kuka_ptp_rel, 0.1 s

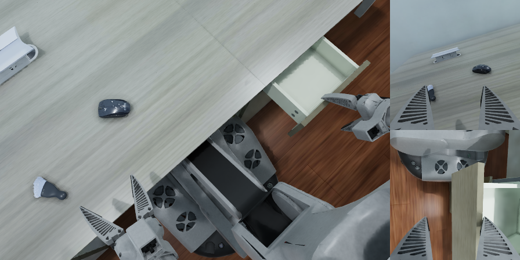R joints -160 6 49 -145 -49 31 52, 115 -410 -62, 44 -1 -90, 90 0 44, 120. L joints 166 38 -21 -167 -23 22 30, 358 259 136, 93 1 -38, -10 -96 -27, 119. Camera 197 134 816, 20 -18 -96, -67 -74 0

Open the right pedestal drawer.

R: PTP_REL {A1 0.08, A2 -0.03, A3 0.05, A4 0.03, A5 0.06, A6 0.03, A7 0.02}
R: GRIP(118.9)
L: GRIP(118.9)
